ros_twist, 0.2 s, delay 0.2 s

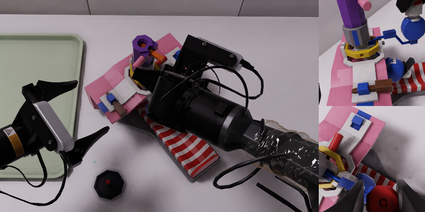R 326 -34 199, 53 -9 -84, -35 -93 -12, 28. L 283 138 197, 60 -74 -31, -80 -59 -15, 98. Camera -28 -8 864, 43 2 -90, 2 -100 -1

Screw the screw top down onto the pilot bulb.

right_twist: {linear: {x: -0.008, y: 0.005, z: -0.004}, angular: {x: 0.05, y: -0.14, z: 1.45}}
right_gripper: {position: 0.046}
left_twist: {linear: {x: 0.000, y: 0.000, z: 0.000}, angular: {x: 0.00, y: 0.00, z: 0.00}}
left_gripper: {position: 0.099}
